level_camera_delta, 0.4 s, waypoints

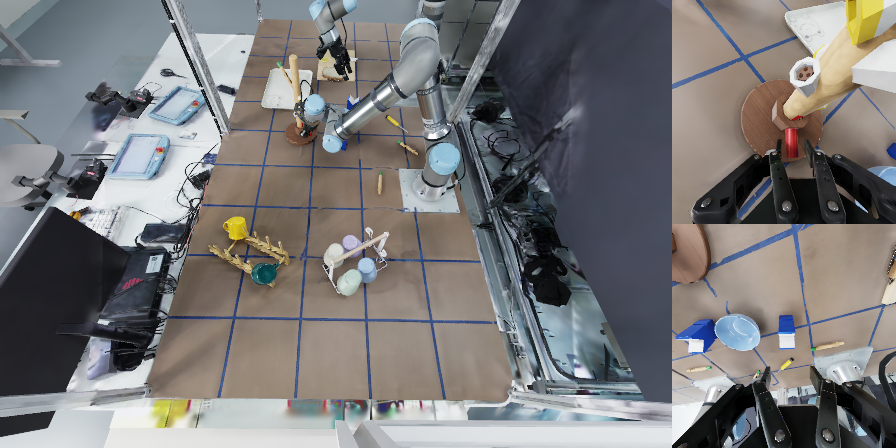R 84 799 1315, 48 86 -15, 30 0 95, 64. L -113 964 1087, -16 87 46, 64 -27 72, 38. Camera 1015, 2 87 49, 100 -3 0

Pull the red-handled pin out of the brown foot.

R500500500500500500501 L499500501500500501462
